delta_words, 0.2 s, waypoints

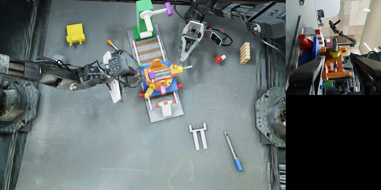R 131 846 325, -27 -2 -96, -2 -100 2, 44. L -3 833 271, 86 47 21, -24 2 97, 0. Camera 948, 1 97 25, 100 -1 0

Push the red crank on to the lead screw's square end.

R right 8 up 26 away 17 tipaway 7 tipleft 1 open 1 L right 0
